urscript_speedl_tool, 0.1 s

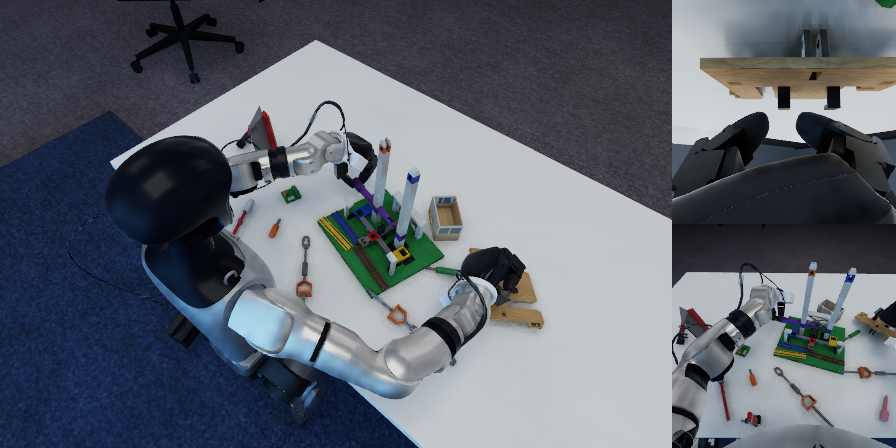R 324 722 377, 72 69 1, -1 0 100, 23, tips -13 69 128, -13 99 126, -49 43 59. L 45 732 650, 4 97 -24, 86 9 51, 15, tips 6 71 125, 7 92 131, 46 40 57. Camera 794, 0 81 58, 100 0 0

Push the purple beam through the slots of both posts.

speedl(in_tool([0.000, 0.000, 0.000, 0.00, 0.00, 0.00]), a=5) # right
rq_move(181) # right
set_thumb([0.000, 0.000, 0.000]) # right
set_index([0.000, 0.000, 0.000]) # right
set_middle([0.000, 0.000, 0.000]) # right
speedl(in_tool([-0.030, 0.002, 0.005, 0.00, 0.00, 0.00]), a=5) # left
rq_move(255) # left
set_thumb([0.000, 0.000, 0.000]) # left
set_index([0.000, 0.000, 0.000]) # left
set_middle([0.000, 0.000, 0.000]) # left
